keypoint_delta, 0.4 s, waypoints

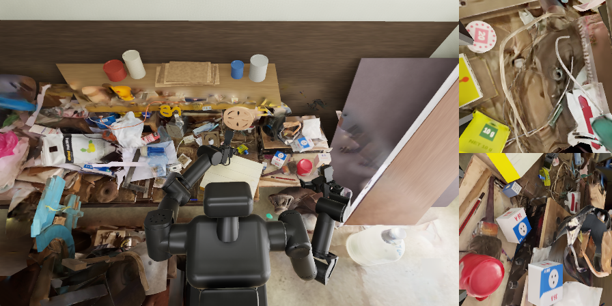R 431 1160 517, -34 58 74, 91 2 41, 107. L 24 1301 756, 20 76 62, 95 0 -30, 72. Camera 1321, 1 87 49, 100 -2 0

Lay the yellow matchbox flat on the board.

L504500500485501504514501495
